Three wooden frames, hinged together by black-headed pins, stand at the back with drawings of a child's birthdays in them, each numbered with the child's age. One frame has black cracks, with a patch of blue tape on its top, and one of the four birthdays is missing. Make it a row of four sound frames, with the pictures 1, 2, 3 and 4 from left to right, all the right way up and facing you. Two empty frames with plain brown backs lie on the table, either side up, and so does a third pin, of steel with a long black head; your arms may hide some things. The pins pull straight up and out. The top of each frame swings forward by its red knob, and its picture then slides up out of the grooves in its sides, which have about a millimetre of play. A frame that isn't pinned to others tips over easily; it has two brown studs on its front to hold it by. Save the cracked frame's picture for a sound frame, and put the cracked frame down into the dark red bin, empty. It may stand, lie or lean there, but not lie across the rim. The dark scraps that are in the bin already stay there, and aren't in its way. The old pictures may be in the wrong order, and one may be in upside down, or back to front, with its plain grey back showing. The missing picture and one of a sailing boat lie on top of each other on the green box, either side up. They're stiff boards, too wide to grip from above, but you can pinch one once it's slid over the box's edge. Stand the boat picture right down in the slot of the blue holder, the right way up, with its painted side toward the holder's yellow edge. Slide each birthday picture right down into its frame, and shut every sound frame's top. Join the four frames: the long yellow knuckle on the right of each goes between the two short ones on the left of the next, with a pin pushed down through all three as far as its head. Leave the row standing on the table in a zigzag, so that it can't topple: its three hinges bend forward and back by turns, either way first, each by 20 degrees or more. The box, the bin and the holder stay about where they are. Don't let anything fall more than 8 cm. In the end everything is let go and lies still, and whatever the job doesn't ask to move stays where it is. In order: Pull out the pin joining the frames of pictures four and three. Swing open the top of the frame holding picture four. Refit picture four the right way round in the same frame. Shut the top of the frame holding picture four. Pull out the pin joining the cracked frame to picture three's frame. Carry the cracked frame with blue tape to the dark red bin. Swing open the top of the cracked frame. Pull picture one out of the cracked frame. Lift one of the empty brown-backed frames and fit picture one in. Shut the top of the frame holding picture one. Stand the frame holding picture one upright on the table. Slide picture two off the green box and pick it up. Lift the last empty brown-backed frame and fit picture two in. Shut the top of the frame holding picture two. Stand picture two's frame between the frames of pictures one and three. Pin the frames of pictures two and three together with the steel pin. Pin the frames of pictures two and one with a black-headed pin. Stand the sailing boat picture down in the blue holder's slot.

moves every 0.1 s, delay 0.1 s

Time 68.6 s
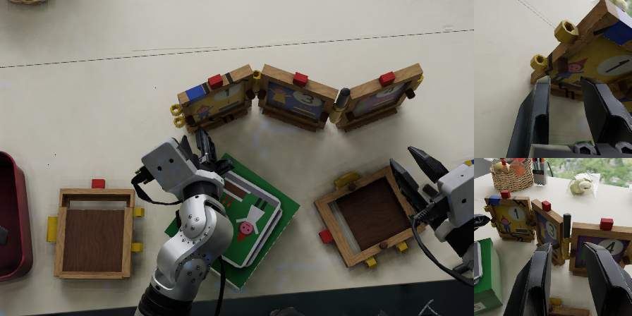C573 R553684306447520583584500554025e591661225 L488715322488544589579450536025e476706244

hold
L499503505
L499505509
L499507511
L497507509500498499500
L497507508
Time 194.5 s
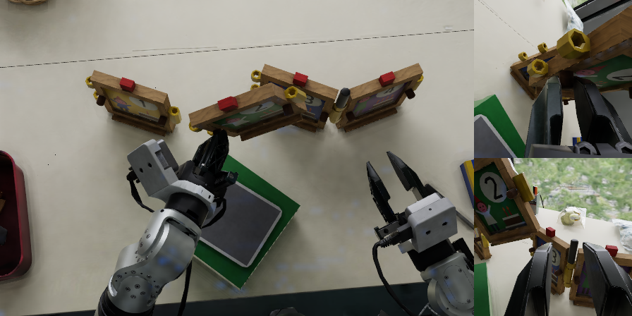C573 R547680304455499589589490545024e590655235 L499691314531535589559420511011e466704248

R507499503 L476518510489486518490
R506500502 L476521510489486519490
R505500502 L478531509490487517490
R505501502 L481537508491489515490
R504501502 L483537506493491512490
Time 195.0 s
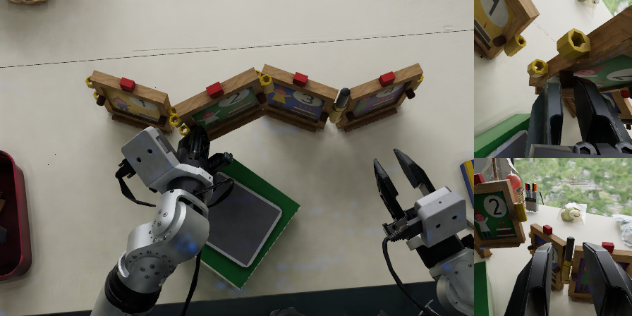C573 R548680305455500589589492545024e590652236 L490699317505553585571439534011e467701253

R503500501 L488533504495493509490
L492528503497496506490
L495524502498497504490
L495520501499498503490
L495516501499498503490
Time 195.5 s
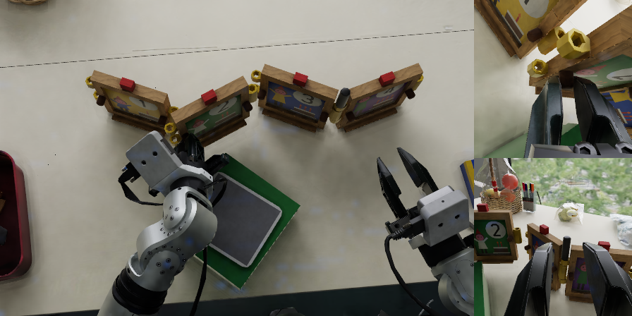C573 R549680305456500590590492544024e590652236 L487712319495558581574447542011e468703250

L496513501499498503490e506504493
L496509501500498503490e506504495
L496509500499498503490
L494509500499498503490
L496511500
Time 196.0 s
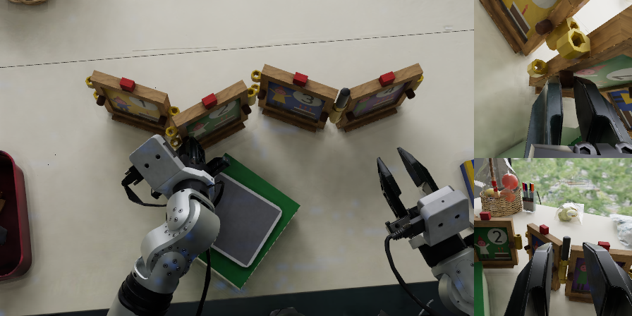C573 R549680305456500590590492544024e590652236 L487716319493558581574449543011e469704248

L497511500
L498508500
L498505499
L498503499
L498502499
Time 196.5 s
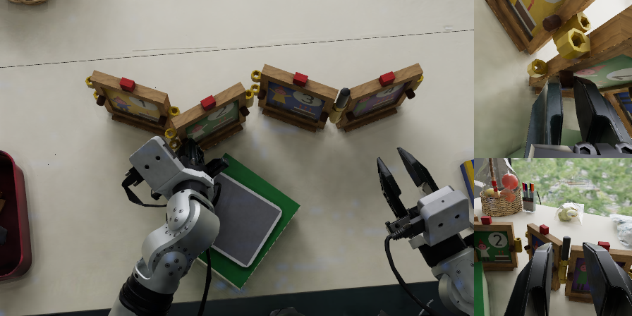C573 R549680305456500590590492544024e590652236 L486718319492558581574449544011e469705247

L498502499
L498502499
L498502499
L499502500
L499501500
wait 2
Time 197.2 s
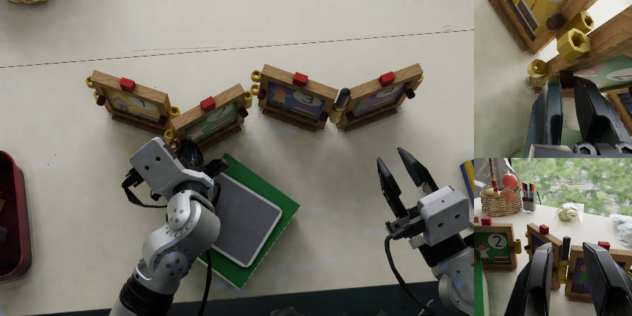C573 R549680305456500590590492544024e590652236 L486719319491559581574450545011e469705247

hold
L502500504
L504500507
L505500510
L506500511
L506500512
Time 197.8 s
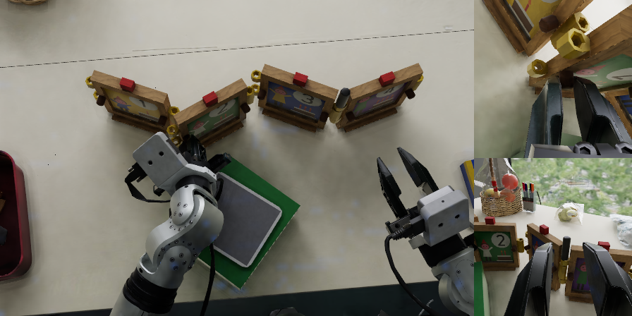C573 R549680305456500590590492544024e590652236 L487719321491559580574450545011e470704249

L506500512
L504501511500502501490
L502500510
L501500506
L499501505499504500490
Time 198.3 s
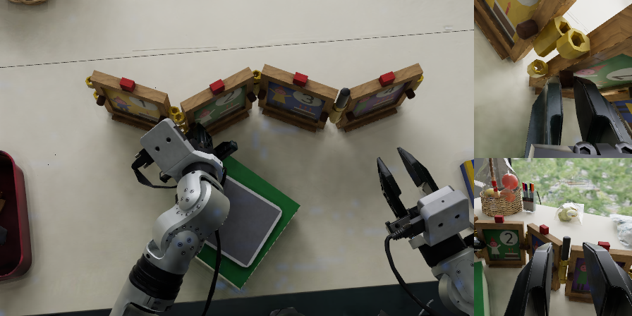C573 R549680305456500590590492544024e590652236 L489719326491559581575451544011e472702252

L498500504499505500490
L498500505499506500490
L498500505499506500490
L497501505500506500490
L497501505500506499490
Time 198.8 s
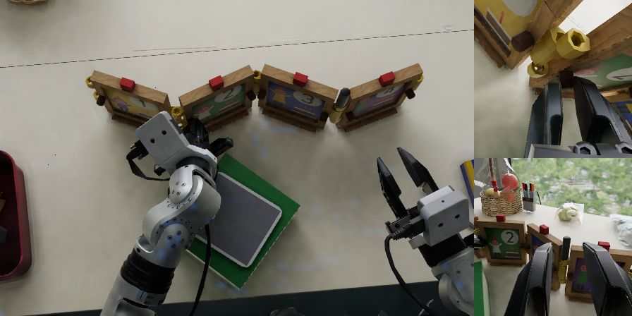C573 R549680305456500590590492544024e590652236 L488719327497559581578451538011e470701253

L498501504499504499490
L499500502
hold
hold
hold
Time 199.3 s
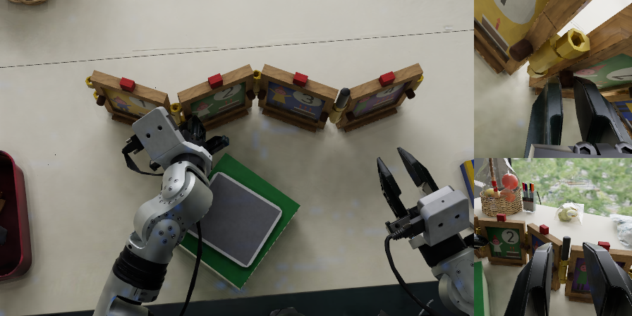C573 R549680305456500590590492544024e590652236 L487719328500559581579451536011e468701254

hold
hold
hold
hold
R505509511495494491500 L499500500501500500514
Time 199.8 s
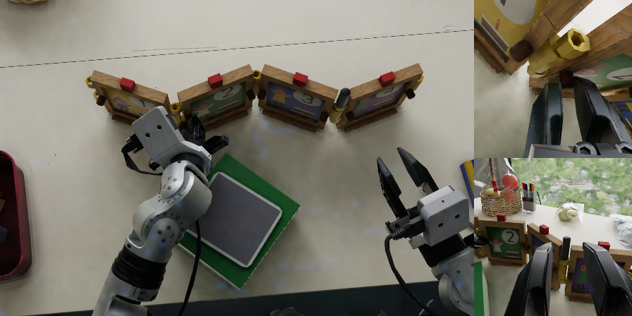C573 R549680305456500590590492544024e590652236 L487719328501559581579451536011e468701254

R510519522491489481500 L499500500501500500514
R517527521487486473500 L499491489501500500512
R520530512486485472500 L499483477
R522531498486485471500 L500485480
R522528491487485471500 L501491490
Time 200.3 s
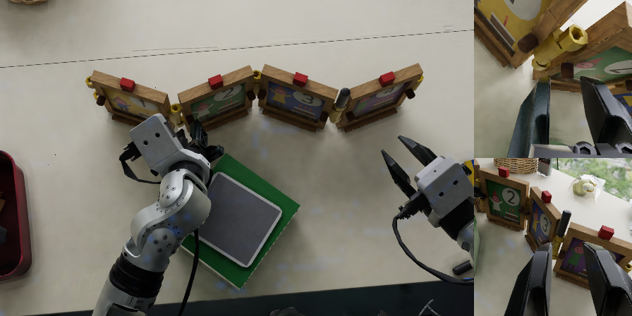C573 R552689310443526578574474563024e590652237 L487716324501559581579451536024e467702252

R521528485487484470500 L500498498
R521526484488484471500
R522526484488484471500
R523525484488484470500
R523525484488484470500 L485489490506508505500
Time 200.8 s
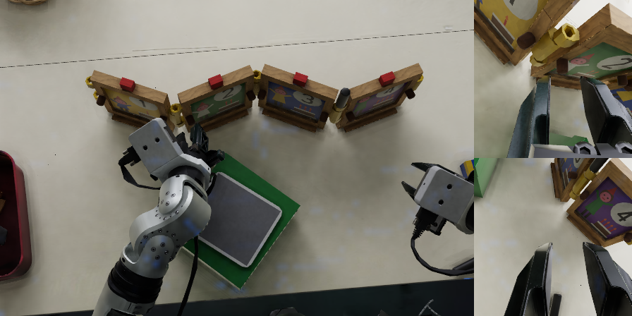C573 R561703302445563555540462583024e589651237 L487714323501558581579450535024e465702250

R524526483488484470500 L471478481512515511500
R524526484488484470500 L463467475517521515500
R525525484489484470500 L468462474519524514500
R525525482488484470500 L467461474519524514500
R526526479488484470500 L466460474519523514500
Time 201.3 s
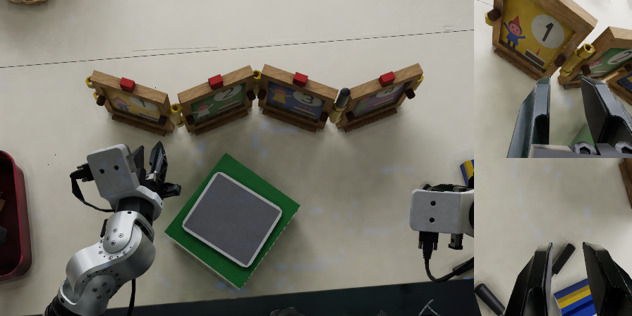C573 R572716293472592528498470595024e590655238 L471705312513544589594466503024e447696236

R525526473488483470500 L465459475520522514500
R525525467488483470500 L461458476521522515500
R525524455488483471500 L458455478523521515500
R526524445488484471500 L456452479523521517500
R517515462492489481500 L467465488517512512500
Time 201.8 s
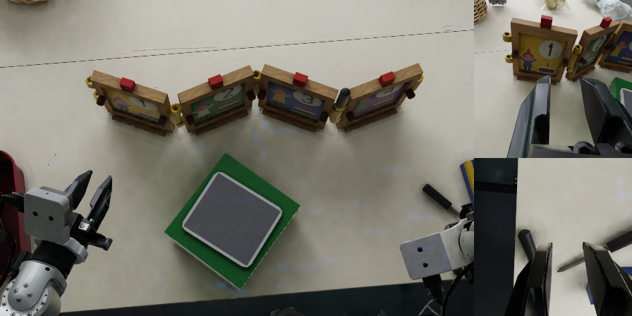C573 R583727279505599510468493594024e590655238 L459693301536528589593486467024e436685216

R505506485498494491500 L480478497510505508500
R501501500501499498500 L491490501504500503500
L492496501
R502500500 L493497501
L494498501
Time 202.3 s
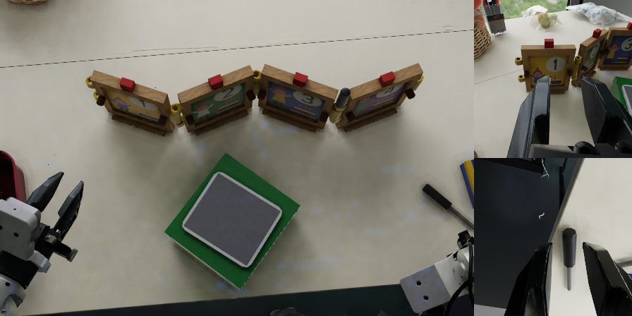C573 R586729272516598506461501592024e590653237 L454685299542522588591497458024e436682212

L495500501
L496500500
L497500500
hold
hold
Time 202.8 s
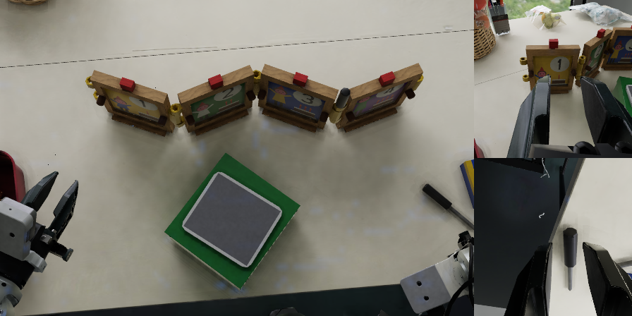C573 R586729272517598506461500592024e590653237 L452685299540522589591498459024e436681211

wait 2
R501504502501498500500
R502508503
R502510503501497500500
R502510502
R502508502500497500500
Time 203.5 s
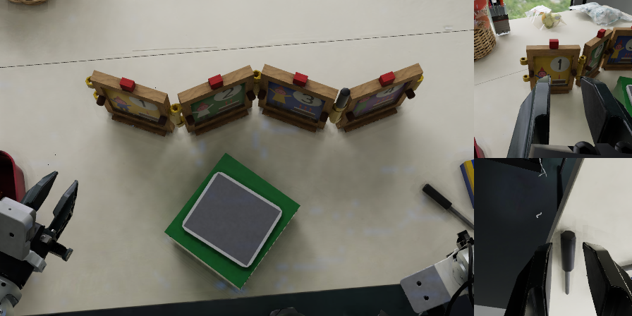C573 R587732273516598508459499591024e590655237 L452685299540522589591498459024e436681211

R501508501
R501508501
R500506502
R500504501
hold
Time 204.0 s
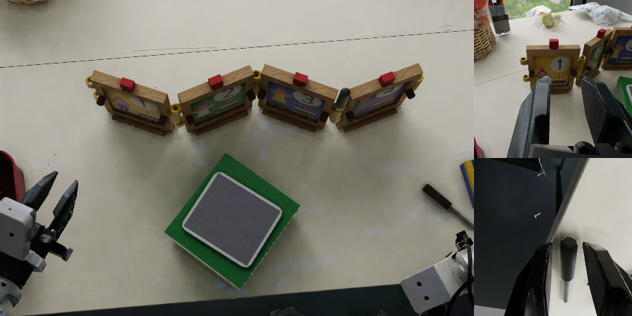C573 R588735273516598508457499591024e590658237 L452685299540522589591498459024e436681211

hold
hold
R498501500500499500475
R499500500500500500475
R499500500500500500487
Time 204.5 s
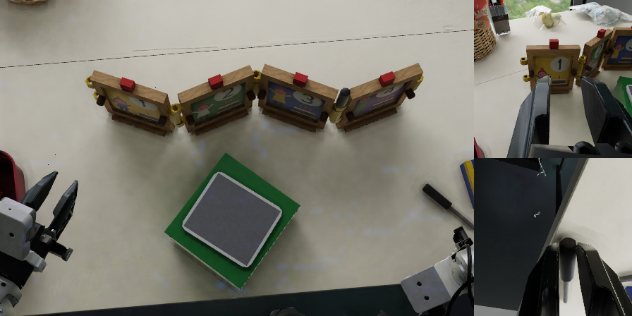C573 R588735273516598508457499590013e590658237 L452685299540522589591498459024e436681211

R500500500500500500488
R500500500500500500488
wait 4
R500485500
R500470500
R498474500
R494489501
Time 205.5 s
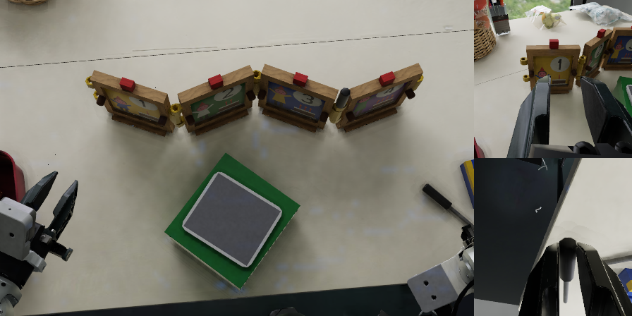C573 R589729273519598509457500590013e590653237 L452685299540522589591498459024e436681211

R495499501
hold
hold
hold
R493494505502504504490
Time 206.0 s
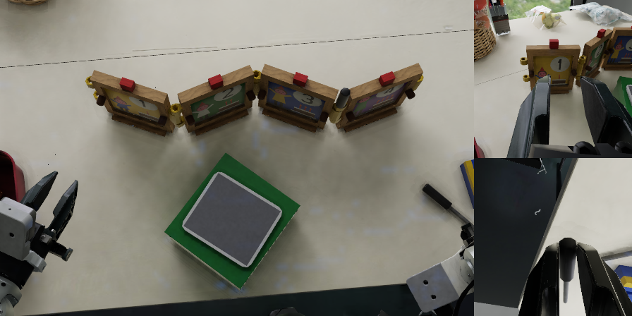C573 R588727273517598508457500590013e589651237 L452685299540522589591498459024e436681211

R486489509504507508490
R474481516507513515490
R466475521509517520490
R460471524510519524490
R458469525510520526490
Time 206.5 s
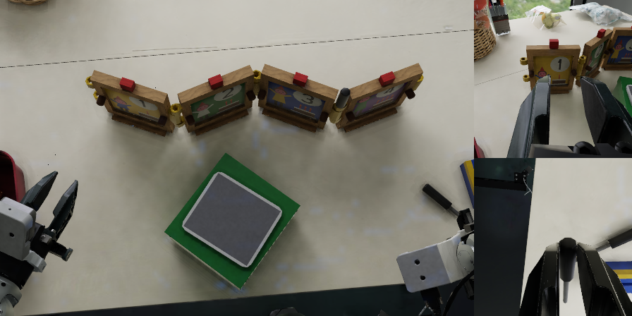C573 R578720279501599515473486595013e588648237 L452685299540522589591498459024e436681211

R457469525510521526490
R457469526510521526490
R458468525509521526490
R458468525509521526490
R458468525509521526490
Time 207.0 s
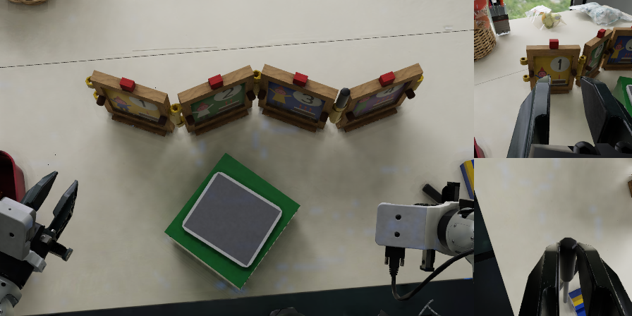C573 R558707290471590533511469595013e588646237 L452685299540522589591498459024e436681211

R458468525509520525490
R459468525509520525490
R460468525509521525490
R462468524509521524490
R462468524508521524490
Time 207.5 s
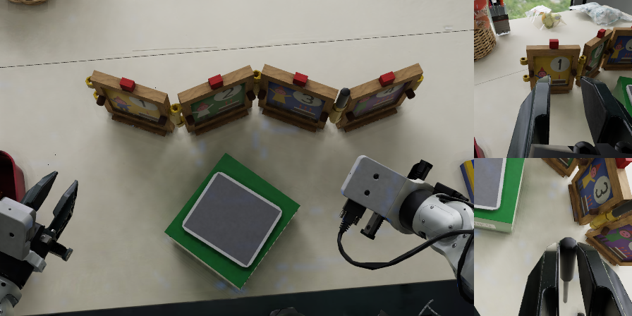C573 R536690303451565558554470579013e588657245 L452685299540522589591498459024e436681211

R463469525508520523490
R463470528507521524490
R466473540507520523490
R467473550507519522490
R474477563507517518490
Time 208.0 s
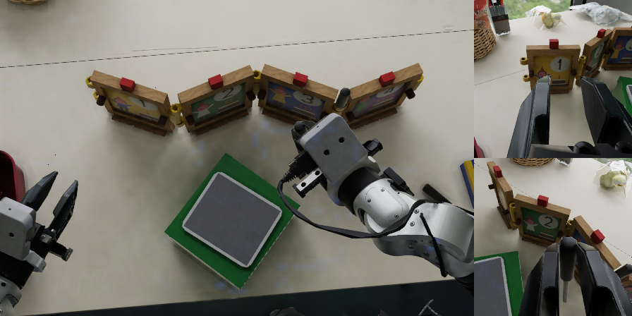C573 R519677315450542576579486560013e580667260 L452685299540522589591498459024e436681211

R480480570506515514490
R489485561505512509490
R493488547505509506490
R495490533504506504490
R493488526504504504490
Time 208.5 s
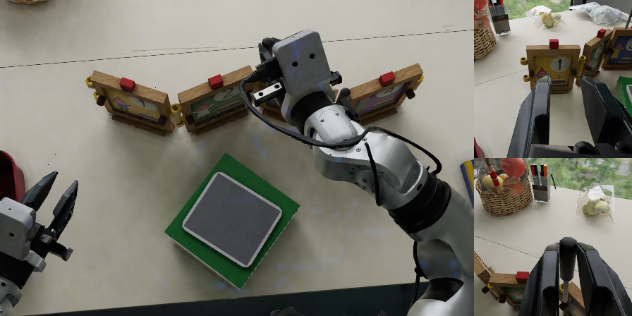C573 R511671339459530586590499543013e565670273 L452685299540522589591498459024e436681211

R495489515504502502490
R496490507504500501490
R495490501503499501490
R495490500503499501490
R495490500503499501490
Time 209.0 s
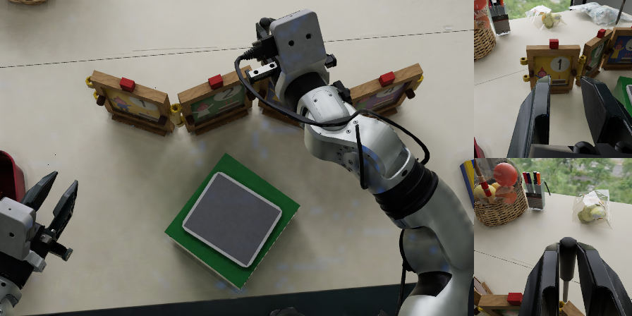C573 R511671345461528588592500540013e562669275 L452685299540522589591498459024e436681211

R494490500503499501490
R495491500
R497494500
R498497500
R499498500
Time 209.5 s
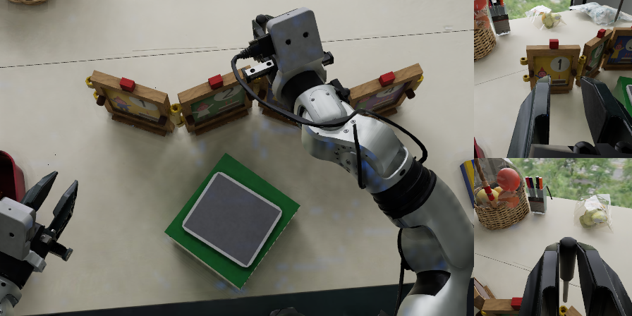C573 R510669344460526588591500541013e561669275 L452685299540522589591498459024e436681211

hold
hold
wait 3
R500503500
R499506500500499500490
R500508501
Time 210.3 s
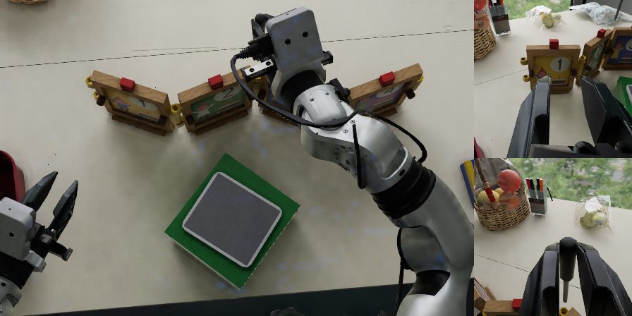C573 R509668345460525588591500541013e561669275 L452685299540522589591498459024e436681211

R500512500
R500514500
R500515500
R500514499
R500513499
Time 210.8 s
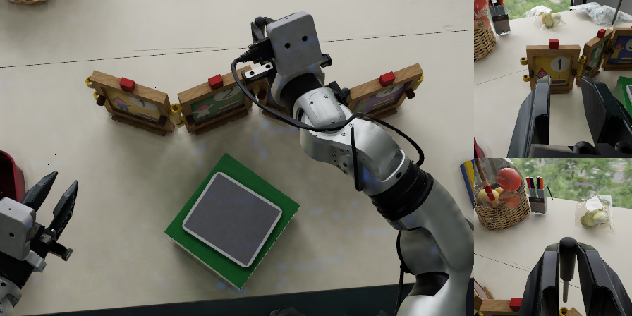C573 R509671345460524588591500541013e561670275 L452685299540522589591498459024e436681211

R500512499
R500512500
R500513500
R500514499
R501515499
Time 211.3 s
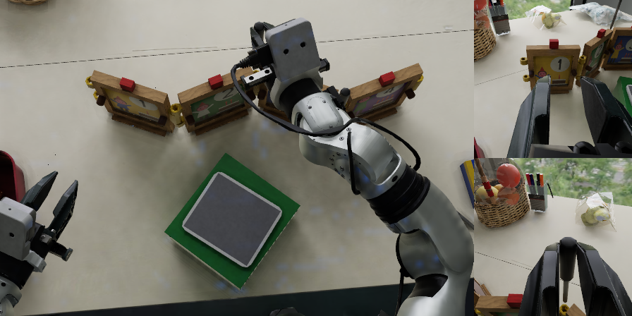C573 R509675345460524588591500542013e561672274 L452685299540522589591498459024e436681211

R500511499
R499509499
R499510499
R500513499
R500514499
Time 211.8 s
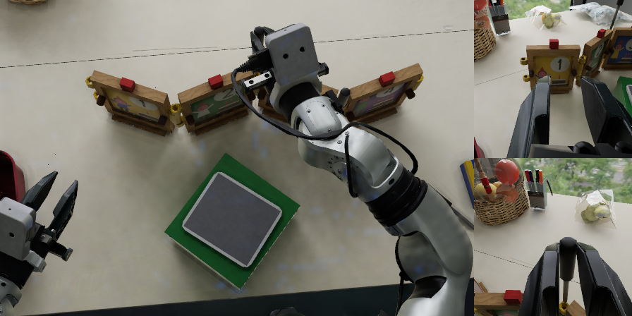C573 R509677345460524588591500541013e562674274 L452685299540522589591498459024e436681211

R500512500
R500512500
R501513499
R501514499
R501513499
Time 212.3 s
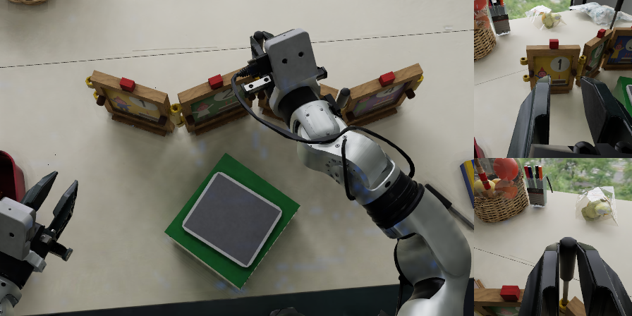C573 R509680345460524588591500541013e562676273 L452685299540522589591498459024e436681211

R500513499
R501514499
R501515499
R501515499
R501515499
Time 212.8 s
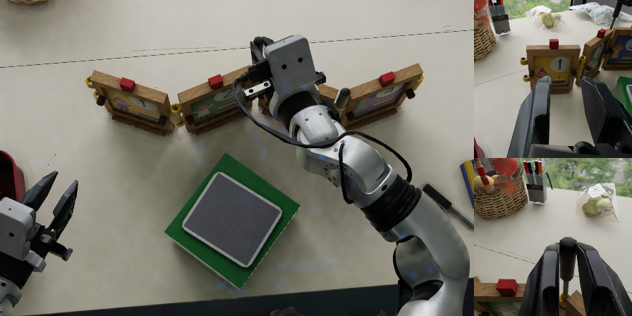C573 R509684345460524588591500542013e562677272 L452685299540522589591498459024e436681211

R500514499
R500514499
R500514499
R500515499
R501515499
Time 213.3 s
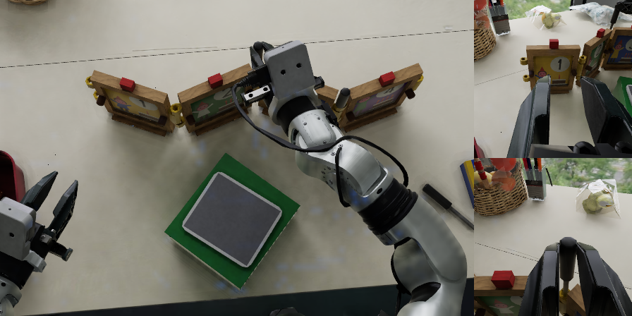C573 R509688345460524588591500541013e561679271 L452685299540522589591498459024e436681211

R501515499
R500513499
R500513499
R500514498
R500515498
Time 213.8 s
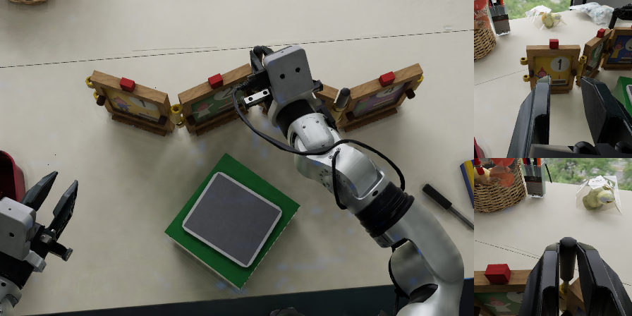C573 R509691345460524588591500541013e561681271 L452685299540522589591498459024e436681211

R500515498
R500515499
R500515499
R500515498
R500514498
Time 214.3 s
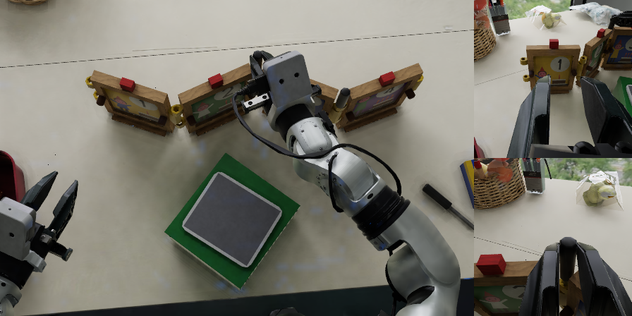C573 R509695345460524588591501541013e560683270 L452685299540522589591498459024e436681211

R500511498
R500509498
R500508498
R500507498
R500507498
